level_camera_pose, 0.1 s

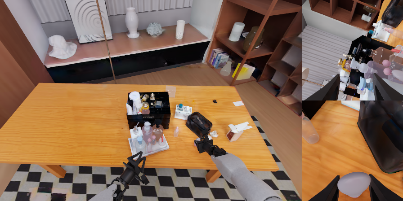R 317 936 496, -28 58 76, 94 2 33, 39. L -50 769 319, 57 -2 82, 30 94 -18, 45. Base. Camera 999, 0 73 68, 100 0 0
R579734374472558576594502533039 L488692330557498582530594482045 B500500500

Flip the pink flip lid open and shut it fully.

R579734376472557577594502534000 L488692330557498582530594482046
